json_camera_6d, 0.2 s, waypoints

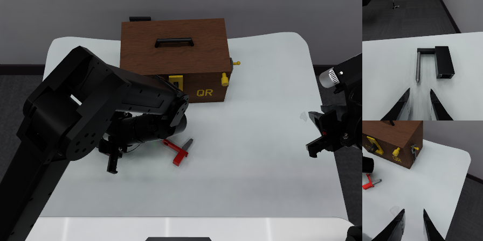R 236 -12 530, -32 -26 91, 88 -43 19, 23. L -202 41 716, -86 16 49, 7 -91 41, 25. Camera 691, 0 -43 -90
{"right": {"position": [0.236, -0.012, 0.530], "rotation": [-0.339, -0.866, -0.366, 0.885, -0.426, 0.189], "gripper": 0.023}, "left": {"position": [-0.202, 0.041, 0.716], "rotation": [-0.512, -0.384, -0.768, 0.069, -0.910, 0.409], "gripper": 0.025}}

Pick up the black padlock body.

{"right": {"position": [0.234, -0.015, 0.527], "rotation": [-0.332, -0.865, -0.377, 0.884, -0.425, 0.195], "gripper": 0.024}, "left": {"position": [-0.208, 0.040, 0.709], "rotation": [-0.482, -0.413, -0.773, 0.085, -0.900, 0.427], "gripper": 0.024}}
